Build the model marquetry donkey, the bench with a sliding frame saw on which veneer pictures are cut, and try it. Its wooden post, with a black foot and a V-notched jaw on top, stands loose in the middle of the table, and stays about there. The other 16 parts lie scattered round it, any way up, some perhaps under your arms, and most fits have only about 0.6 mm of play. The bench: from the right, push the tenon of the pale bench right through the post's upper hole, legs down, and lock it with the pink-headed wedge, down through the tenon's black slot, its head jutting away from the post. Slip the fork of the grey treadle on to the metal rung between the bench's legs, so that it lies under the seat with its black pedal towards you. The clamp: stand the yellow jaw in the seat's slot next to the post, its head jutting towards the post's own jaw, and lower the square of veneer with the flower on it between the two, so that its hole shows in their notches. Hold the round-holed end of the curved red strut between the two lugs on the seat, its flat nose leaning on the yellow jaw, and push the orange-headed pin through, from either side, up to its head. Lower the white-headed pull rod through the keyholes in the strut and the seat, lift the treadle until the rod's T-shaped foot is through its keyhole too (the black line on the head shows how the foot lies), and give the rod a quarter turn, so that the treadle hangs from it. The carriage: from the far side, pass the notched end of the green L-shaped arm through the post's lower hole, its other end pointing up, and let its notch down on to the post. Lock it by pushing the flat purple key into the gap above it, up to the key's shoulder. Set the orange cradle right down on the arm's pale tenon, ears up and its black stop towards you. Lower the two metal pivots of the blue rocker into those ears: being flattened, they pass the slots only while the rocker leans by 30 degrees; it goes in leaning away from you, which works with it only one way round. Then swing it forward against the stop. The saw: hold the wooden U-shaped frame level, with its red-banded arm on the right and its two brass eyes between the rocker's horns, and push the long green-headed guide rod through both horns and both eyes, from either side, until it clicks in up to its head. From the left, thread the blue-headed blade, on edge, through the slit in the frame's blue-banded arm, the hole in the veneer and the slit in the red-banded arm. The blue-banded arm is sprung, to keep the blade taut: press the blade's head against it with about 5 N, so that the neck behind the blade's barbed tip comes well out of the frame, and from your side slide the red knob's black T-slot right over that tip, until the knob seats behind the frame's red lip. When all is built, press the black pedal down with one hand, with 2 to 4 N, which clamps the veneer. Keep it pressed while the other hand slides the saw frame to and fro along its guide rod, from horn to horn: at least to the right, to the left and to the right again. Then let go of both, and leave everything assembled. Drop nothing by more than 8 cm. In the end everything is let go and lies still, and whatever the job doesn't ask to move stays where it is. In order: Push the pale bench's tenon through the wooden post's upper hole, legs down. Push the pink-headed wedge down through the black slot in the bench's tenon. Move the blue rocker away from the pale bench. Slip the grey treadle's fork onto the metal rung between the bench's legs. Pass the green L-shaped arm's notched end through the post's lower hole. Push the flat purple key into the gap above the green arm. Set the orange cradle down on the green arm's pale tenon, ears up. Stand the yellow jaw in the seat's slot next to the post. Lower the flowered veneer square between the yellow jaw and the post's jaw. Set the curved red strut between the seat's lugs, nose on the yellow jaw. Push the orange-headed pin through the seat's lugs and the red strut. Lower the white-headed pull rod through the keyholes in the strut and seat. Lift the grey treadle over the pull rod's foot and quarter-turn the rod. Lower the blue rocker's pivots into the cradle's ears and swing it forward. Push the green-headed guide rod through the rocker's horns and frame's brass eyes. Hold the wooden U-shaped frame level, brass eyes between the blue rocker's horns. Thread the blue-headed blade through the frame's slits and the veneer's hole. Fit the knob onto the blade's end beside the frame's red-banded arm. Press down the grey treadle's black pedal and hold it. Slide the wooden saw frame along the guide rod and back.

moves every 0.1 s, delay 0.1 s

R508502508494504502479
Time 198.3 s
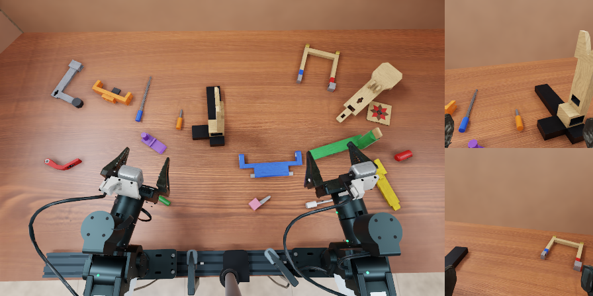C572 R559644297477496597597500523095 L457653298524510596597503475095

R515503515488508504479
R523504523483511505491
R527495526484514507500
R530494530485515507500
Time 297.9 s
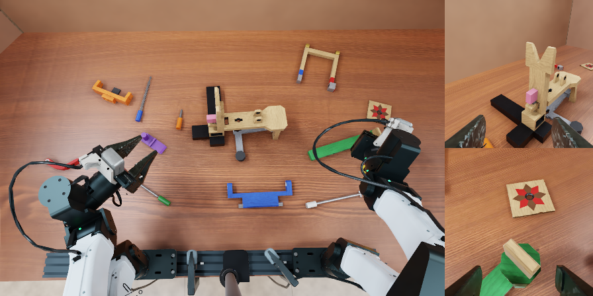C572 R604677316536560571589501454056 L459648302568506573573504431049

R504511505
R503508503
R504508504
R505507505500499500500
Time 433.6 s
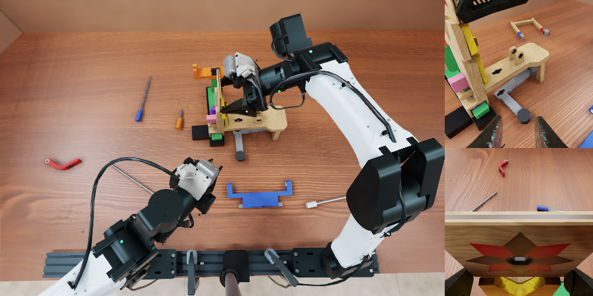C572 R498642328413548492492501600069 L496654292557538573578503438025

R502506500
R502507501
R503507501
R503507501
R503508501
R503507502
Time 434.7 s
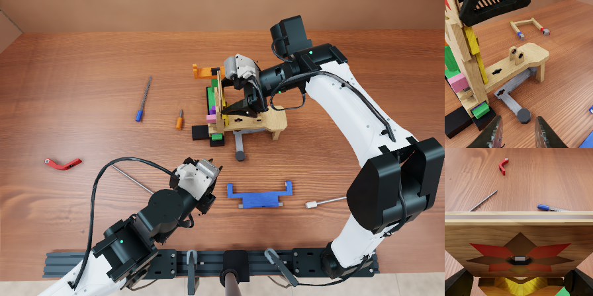C572 R499643327413548492491501600069 L496654292557538573578503438025

R502505501
R501505501
R500504501
R500502501
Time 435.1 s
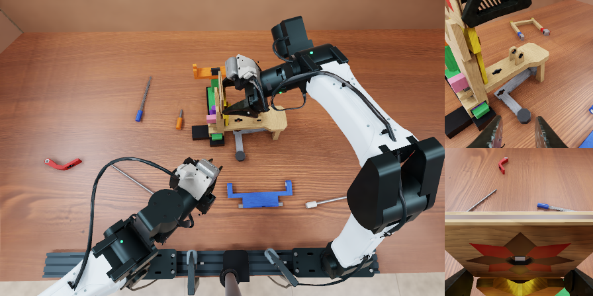C572 R499644328413548492492501600069 L496654292557538573578503438025

R500501501
hold
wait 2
R499503500
R499507500
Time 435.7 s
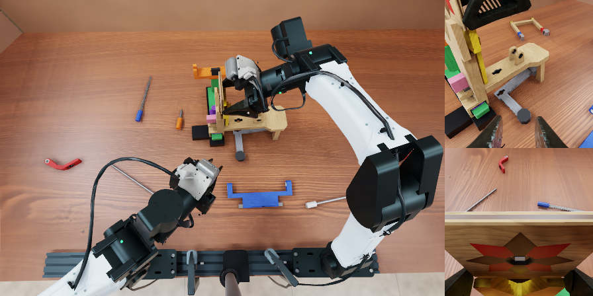C572 R499644328413549492492501600069 L496654292557538573578503438025

R499511499
R500514498
R500514498
R500514498
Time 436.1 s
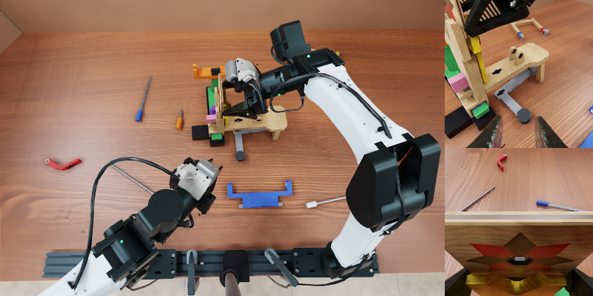C572 R499648328413548492492500600069 L496654292557538573578503438025

R499513498
R499512498
R499510498
R499509498
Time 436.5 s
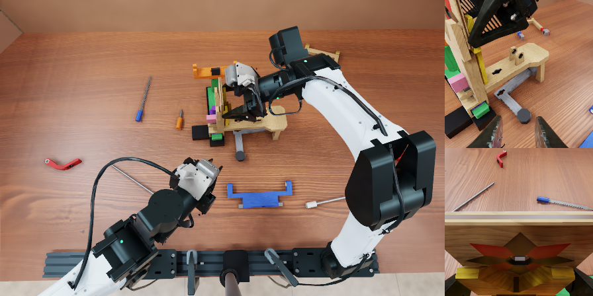C572 R499651328413548492492500600069 L496654292557538573578503438025

R499509498
R499509497
R499507497
R499505498
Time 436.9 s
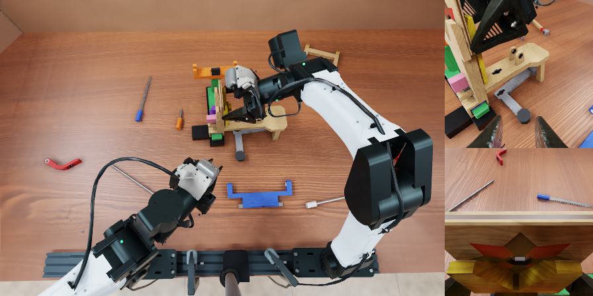C572 R499653328413548492492500600069 L496654292557538573578503438025

R499503498
R499502498
R499502498
R499502498
R499501498
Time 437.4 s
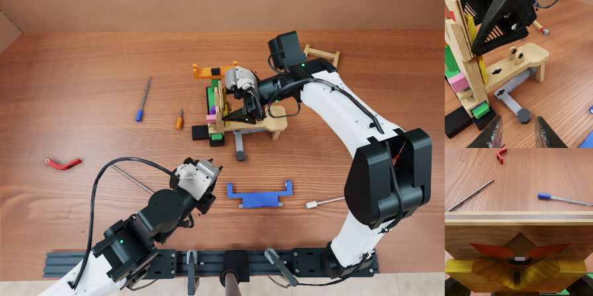C572 R499654328413548492492501600069 L496654292557538573578503438025

hold
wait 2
R499501499500500500523 L492505505498500506508
R500501499500500500523 L484511511497500512508
R500500500500500500514 L474513515495502517505
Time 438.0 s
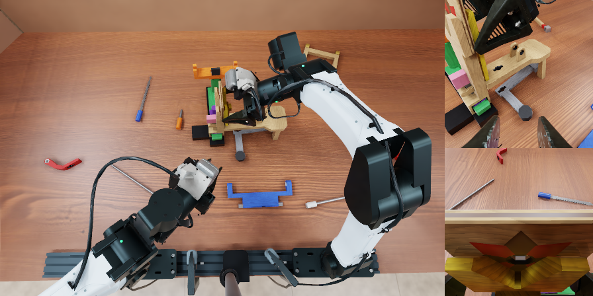C572 R499655328413548492492501600091 L493657292553544573579506439033

R500498501 L472508516495505518500
R500498501 L483501510498507512500
R506492501 L484500506497509510500
R513485502 L477504504493509511500
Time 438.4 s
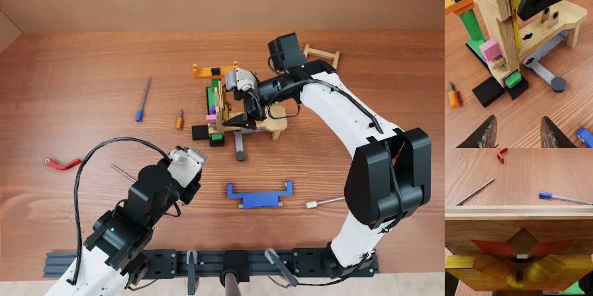C572 R500655327413549491492503600091 L483663297544559568578514439034

R513482503 L478501505494508510500
R517470508507500502500 L477498505494509508500
R519462506508500503500 L473498504493509508500
R520457505509500504500 L470498504492509507500
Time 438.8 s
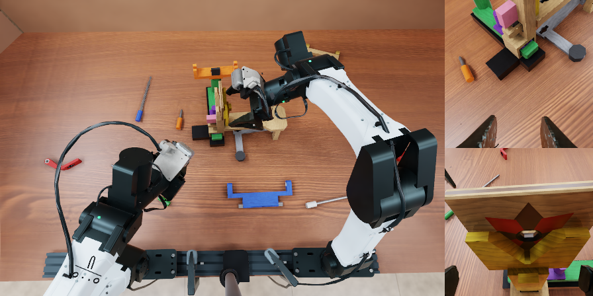C572 R505653326414551490493509599091 L470667298536573559576513437034

R519448502512501504500 L470496505493510507500
R517441498515502504500 L468495507494510508500
R516438495515503504500 L467495509495509508500
R517438493514504504500 L467498510495509509500
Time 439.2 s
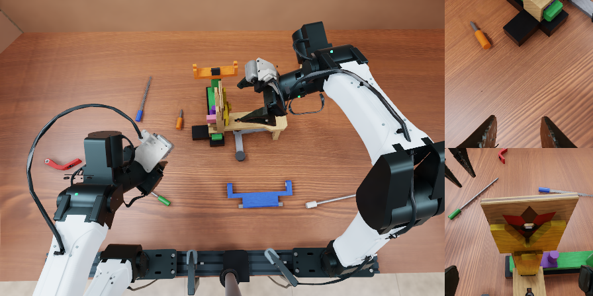C572 R511642326413550496496503600091 L457668298530583546574510433034

R518441492512504503500 L466500510494509510500
R518445492511504503500 L466502510494509511500
R517445492511504502500 L465503509494509511500
R518444490511505502500 L462506508492508512500
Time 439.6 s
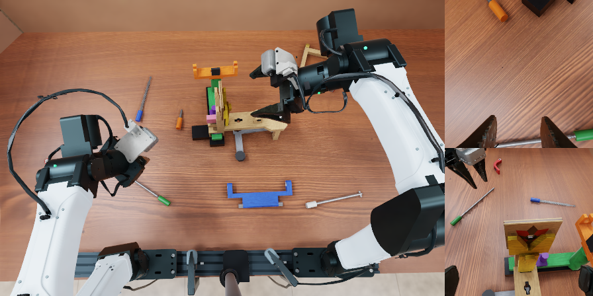C572 R517628323413549503502497600091 L446670300525590536569509429034

R518445490512505502500 L462507507492508513500
R519445489512505502500 L460508506491508513500
R519446488511505501500 L458509504490508513500
R518448488511505501500 L458509503490507512500
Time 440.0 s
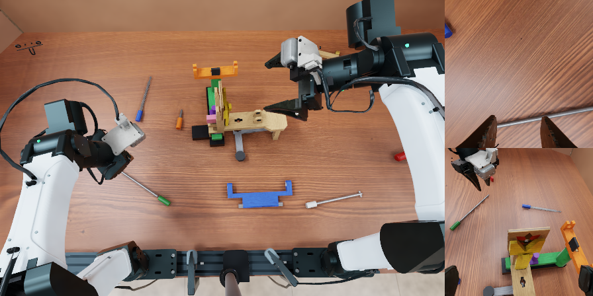C572 R522615319413548511507491599091 L434673302516596523565508424034

R516452488511504501500 L456510502489508512500
R514456488511504501500 L454511502488508512500
R512462489510503501500 L457510502488508511500
R508472491508502501500 L457511501488507512500
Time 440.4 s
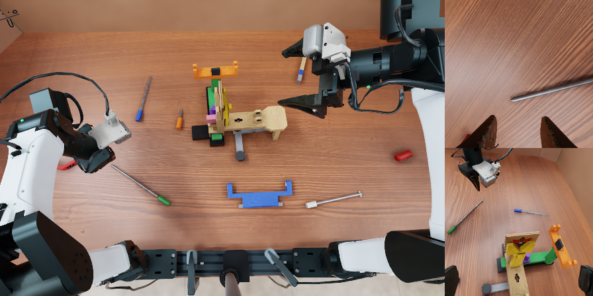C572 R527604317413547518512485598091 L421677303507599510560504420034

R505480493506500500500 L455511501488507513500
R503485494505500500500 L457510500488506512500
R502486497506500500500 L458510499487506512500
R502489498505500500500 L460509499488506512500
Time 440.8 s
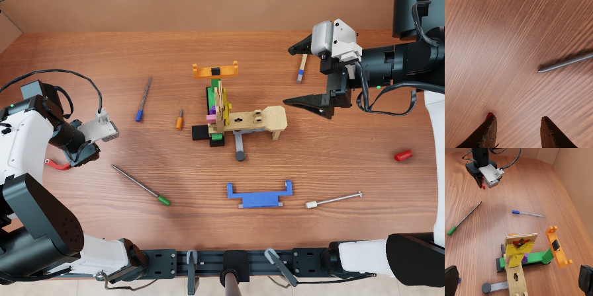C572 R527602316414547519513484598091 L408681305496600499555501416034

R502489498505500501500 L463508499489505511500
R502490498505500500500 L469507497490504509500
R501492497504500500500 L473506497491503507500
R500493497503499501500 L477505497492503506500
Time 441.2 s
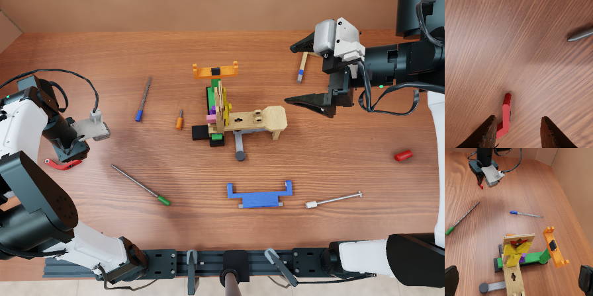C572 R528600316414546520513481597091 L400684306487599491552499414034

R500496498 L480504497493503505500
L483503496494502504500
L485503496494502504500
L485503496494501503500
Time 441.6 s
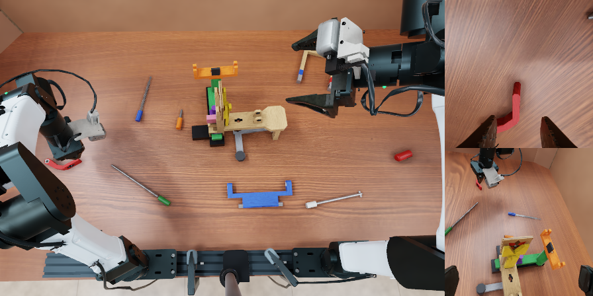C572 R528599315413545521513479597091 L395685306482597487550497413034

L486504496494501503500
L486504497495501503500
L489503496496501502500
L492501496497501501500
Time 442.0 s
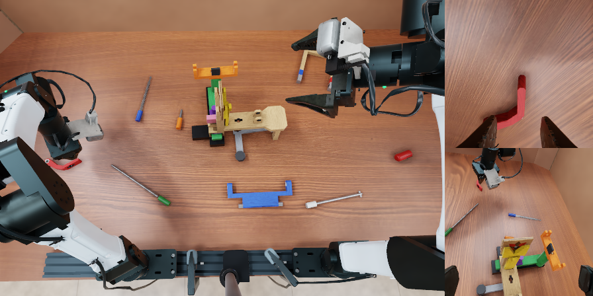C572 R528599315413545521513479597091 L393685306480596484549496413034

L493501497
L494501498
L494501498
L495501497
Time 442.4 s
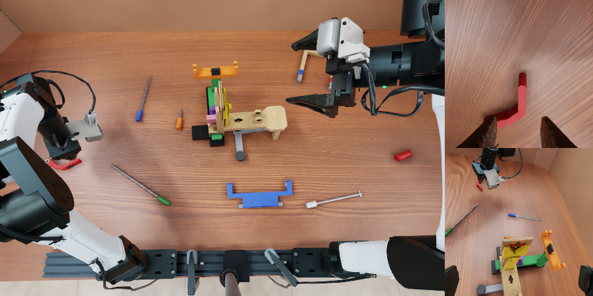C572 R528599315413545521513479597091 L392685306479596483549496413034

L496501497
L498501498
hold
hold
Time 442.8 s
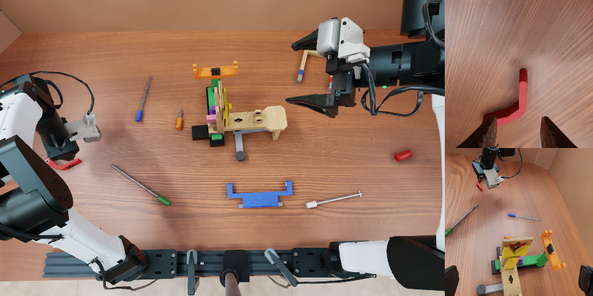C572 R528599315413545521513479597091 L391686305479596482549494413034

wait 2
L499506498
L498512496
L498518493
L500524490
L502526488
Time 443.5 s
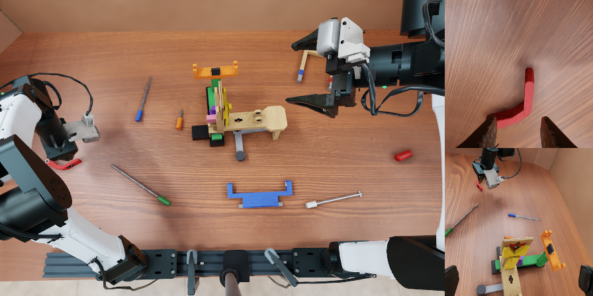C572 R528599315413545521513479597091 L389689305478596483549496413034

L503523490
L503519491
L503517492
L503516492
